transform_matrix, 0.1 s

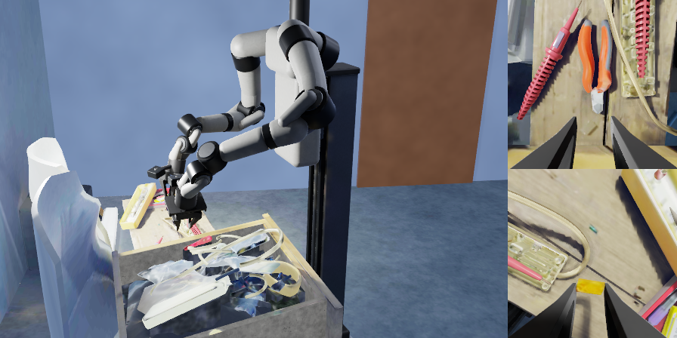R 409 -145 72, 24 14 -96, 52 -85 0, 26. L 454 178 127, 1 -38 -92, -100 -1 0, 32. Base. Camera 819 1618 831, -35 -87 -34, -93 37 0
right matrix: 0.820 0.519 0.241 0.409 0.500 -0.854 0.143 -0.145 0.280 0.003 -0.960 0.072; gripper: 0.026
left matrix: 0.007 -1.000 0.008 0.454 -0.924 -0.009 -0.383 0.178 0.383 -0.005 -0.924 0.127; gripper: 0.032
base: 0.000 0.000 0.000

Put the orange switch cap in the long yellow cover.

right matrix: 0.843 0.484 0.237 0.428 0.465 -0.875 0.135 -0.147 0.272 -0.003 -0.962 0.073; gripper: 0.000
left matrix: 0.006 -1.000 0.009 0.455 -0.924 -0.009 -0.383 0.178 0.383 -0.006 -0.924 0.127; gripper: 0.033
